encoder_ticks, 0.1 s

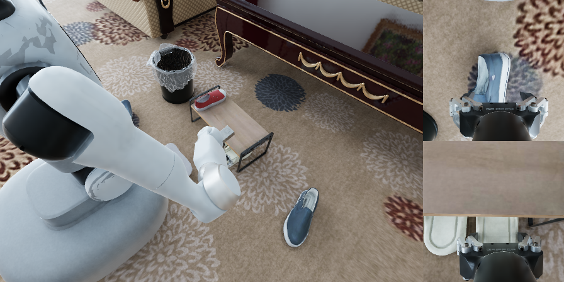R joints -24 63 -47 70 95 -19 45, 453 -160 22, 31 -2 -95, -7 -100 0, 80. L joints 16 -12 83 -118 34 40 34, 163 371 122, 15 20 -97, -87 50 -4, 100. Camera 11 -527 1003, 39 42 -82, 74 -68 1
1774,2765,1515,2848,3132,1833,2556,80,2231,1916,2998,702,2438,2508,2441,100

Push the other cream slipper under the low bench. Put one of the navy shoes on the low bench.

1780,2775,1514,2829,3130,1829,2548,41,2232,1916,2998,702,2436,2510,2440,101
